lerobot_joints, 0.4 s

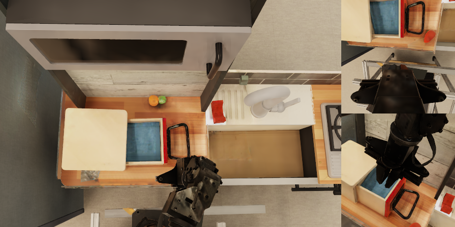R joints -26 -28 39 11 84 -31, 152 -44 374, 1 19 -98, 3 -98 -19, 6. Camera 151 0 997, 21 -5 -98, 0 -100 5
{"j1.pos": -25.9, "j2.pos": -28.1, "j3.pos": 38.7, "j4.pos": 10.5, "j5.pos": 83.9, "j6.pos": -30.6, "grip.pos": 11}

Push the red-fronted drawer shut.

{"j1.pos": -33.0, "j2.pos": -9.2, "j3.pos": 37.4, "j4.pos": 20.1, "j5.pos": 76.0, "j6.pos": -42.4, "grip.pos": 8}
